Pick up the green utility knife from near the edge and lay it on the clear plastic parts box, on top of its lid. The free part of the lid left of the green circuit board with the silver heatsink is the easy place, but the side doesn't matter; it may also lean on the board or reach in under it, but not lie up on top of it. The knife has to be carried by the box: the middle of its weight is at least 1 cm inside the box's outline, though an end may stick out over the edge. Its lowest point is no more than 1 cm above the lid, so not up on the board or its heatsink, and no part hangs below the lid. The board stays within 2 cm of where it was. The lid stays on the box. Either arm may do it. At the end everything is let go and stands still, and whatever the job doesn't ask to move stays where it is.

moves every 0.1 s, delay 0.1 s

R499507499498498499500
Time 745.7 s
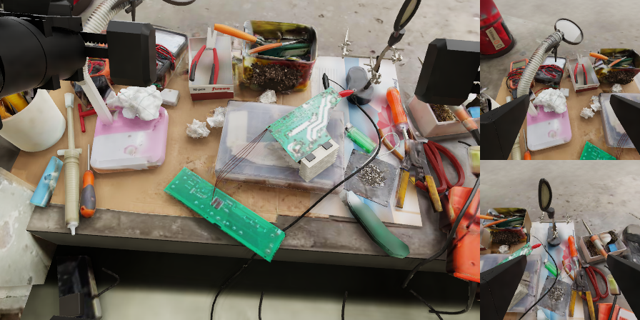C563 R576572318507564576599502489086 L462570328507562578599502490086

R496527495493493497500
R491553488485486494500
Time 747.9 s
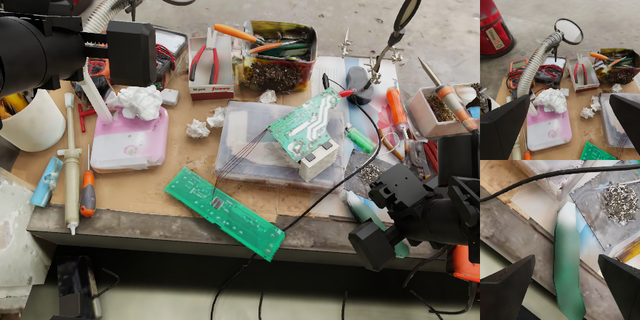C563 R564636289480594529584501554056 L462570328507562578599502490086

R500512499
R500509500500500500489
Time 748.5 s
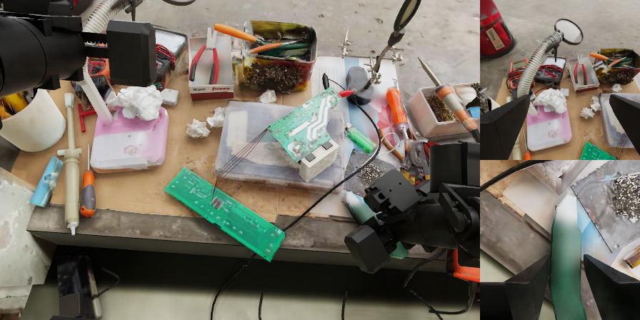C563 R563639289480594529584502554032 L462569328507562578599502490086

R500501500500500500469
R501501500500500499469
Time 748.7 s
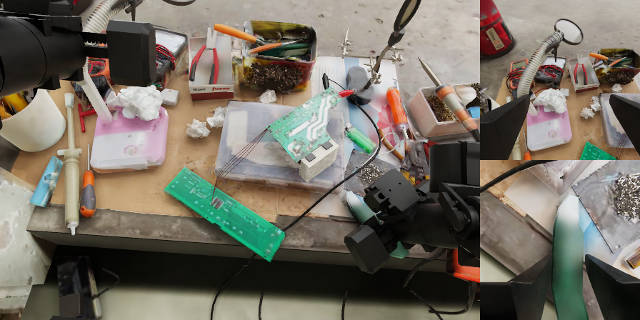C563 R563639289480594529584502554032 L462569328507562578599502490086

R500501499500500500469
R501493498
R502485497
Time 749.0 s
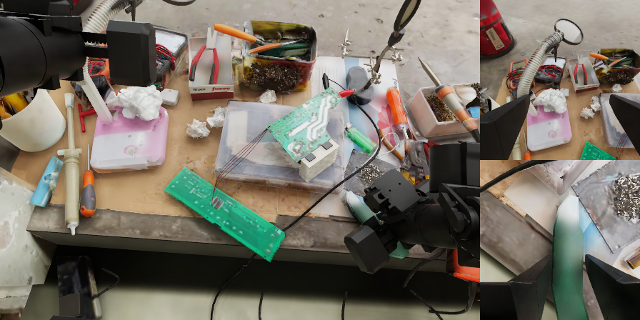C563 R564639289480594529584502554032 L462569328507562578599502490086

R502471498500505499490
R501460499500510500490
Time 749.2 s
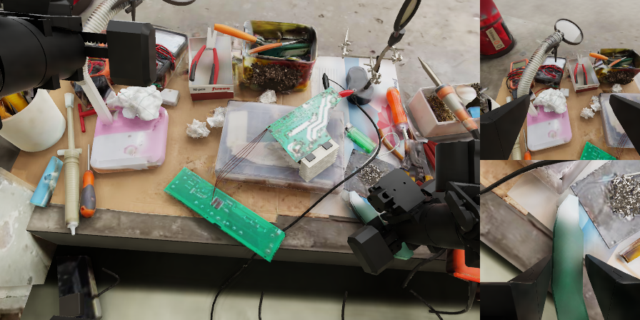C563 R564634288481594529585501553032 L462569328507562578599502490086

R499455502500515500490
R498455503500517500490
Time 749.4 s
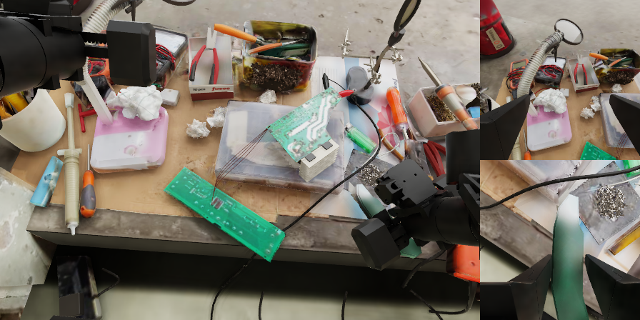C563 R564625289484594530590502544032 L462569328507562578599502490086

R490457508500517500490
R486460511500517500490
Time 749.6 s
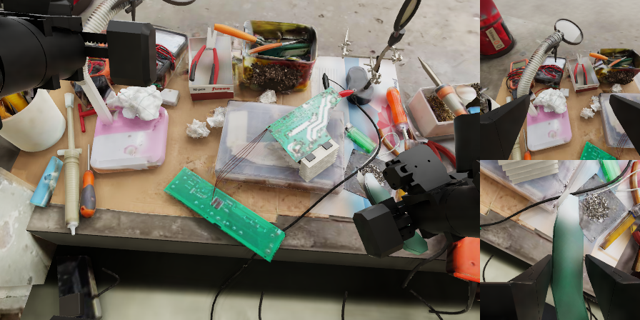C563 R563616290488594532594501533031 L462569328507562578599502490086

R483467512500516500490
R484473512500515500490
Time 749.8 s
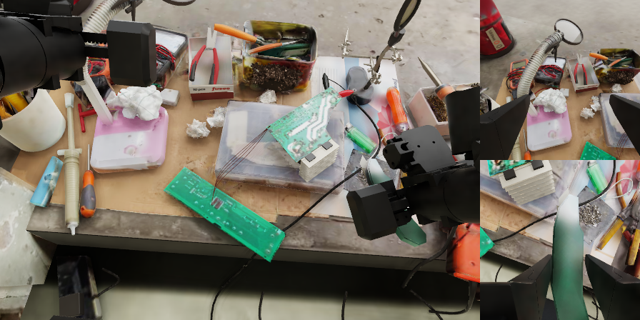C563 R559609292492594534598501521031 L462569328507562578599502490086

R490485508501509500490
R497494503501503500490
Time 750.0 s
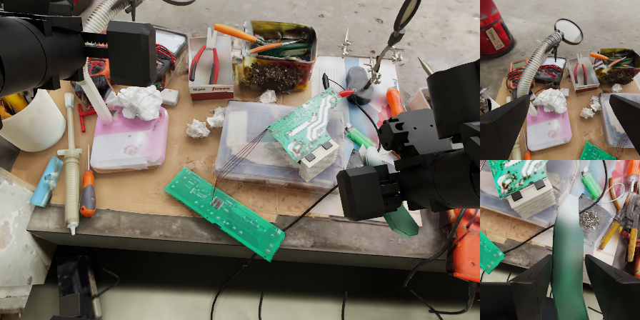C563 R557606294495594534599501514031 L462570328507562578599502490086

hold
hold
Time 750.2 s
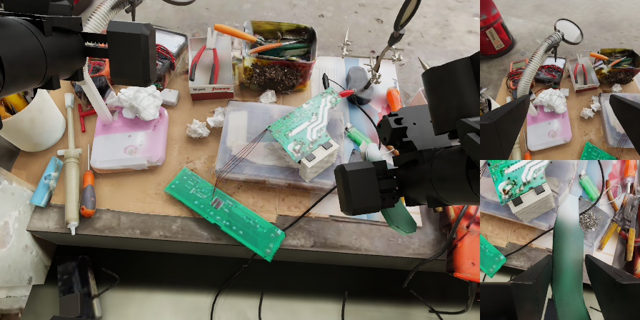C563 R557606294495594535599500514031 L462570328507562578599502490086

hold
hold
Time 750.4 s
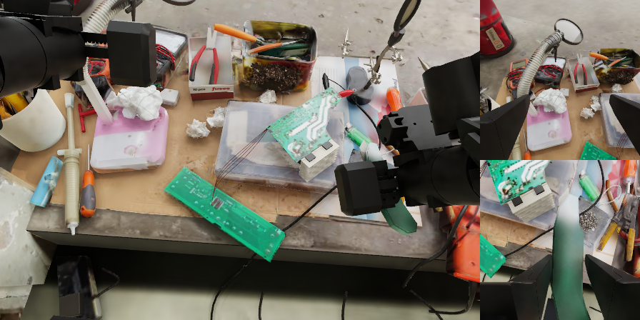C563 R557606294495594535599500514031 L462570328507562578599502490086

R498499503
R492497512499502500490
R482494524499505500490
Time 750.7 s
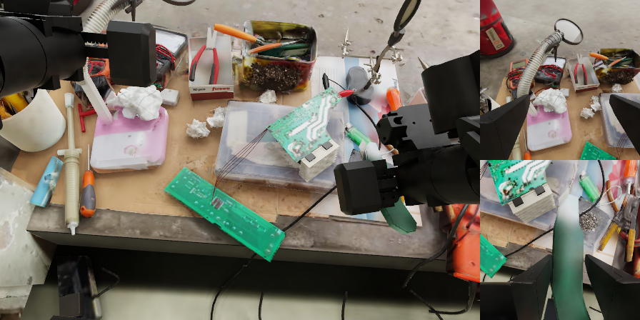C563 R555605296494594534599501514031 L462570328507562578599502490086

R472494535499507501490
R462497542499508501490
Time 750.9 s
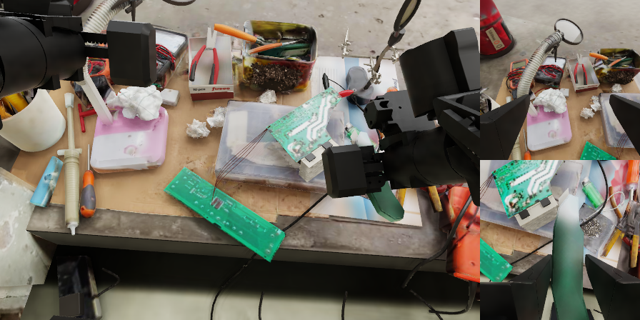C563 R550604303496594533600501509031 L462570328507562578599502490086

R452501546499509501490
R442507546500509501490
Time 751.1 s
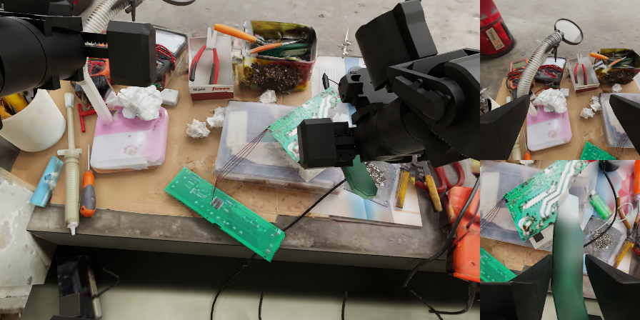C563 R541604312498594533600501503031 L462570328507562578599502490086

R435513542501509501490
R433519535501509501490
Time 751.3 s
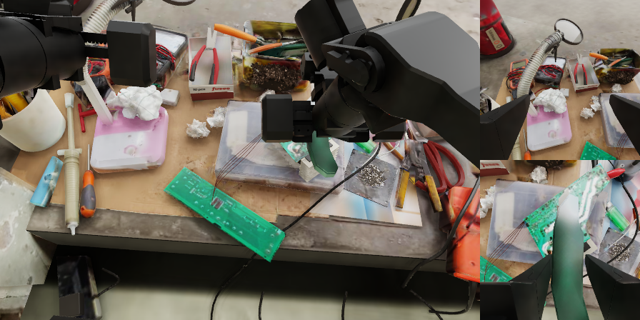C563 R528607320499594533600502497031 L462570328507562578599502490086

R436522527501508501490
R443522519501507501490
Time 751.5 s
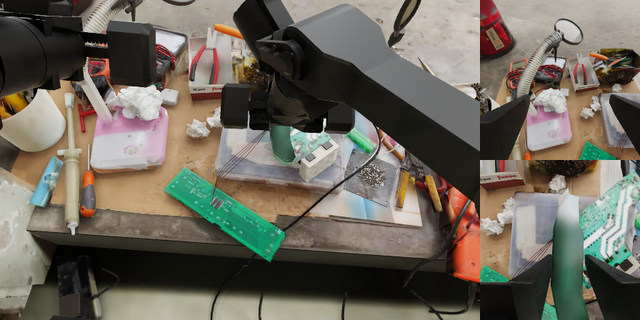C563 R515612326501594534600502491031 L462570328507562578599502490086

R456519512502506501490
R473512506501504501490
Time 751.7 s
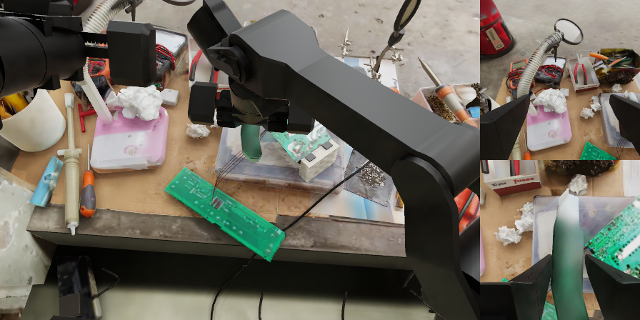C563 R505616328502594535599503487031 L462570328507562578599502490086

R489505502
R498501502
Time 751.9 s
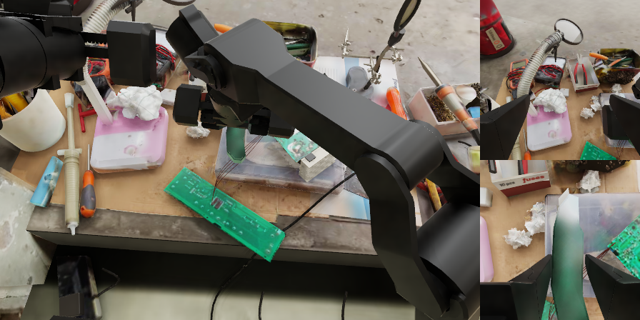C563 R503618329502594535599503486031 L462570328507562578599502490086

R501499501
hold
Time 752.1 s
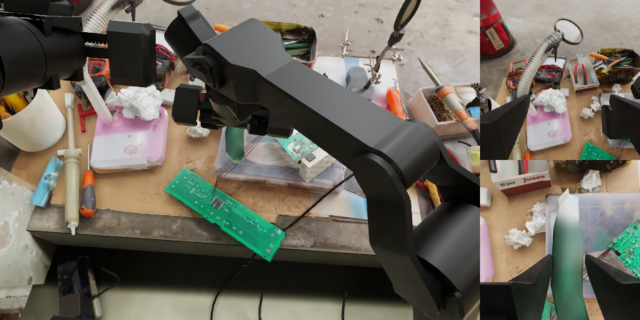C563 R503618329502594535599503486031 L462570328507562578599502490086

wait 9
R499505499
R498509499
R499510499
